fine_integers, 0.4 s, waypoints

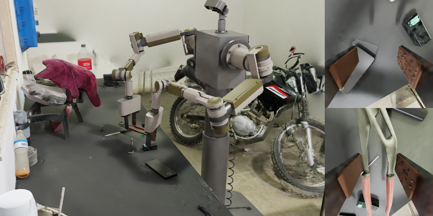R 471 -156 77, -1 0 -100, -87 -49 0, 48. L 441 129 101, 11 -9 -99, -62 -79 0, 60. Camera 934 1681 874, -32 -88 -34, -94 34 0
47122,-15570,7703,27067,-15933,-94,4769,44149,12944,10065,29158,-10067,2114,5979

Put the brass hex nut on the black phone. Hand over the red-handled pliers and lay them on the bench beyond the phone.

50851,-7806,8293,27835,-14515,-88,332,45931,1714,11853,27182,-13206,3262,7531
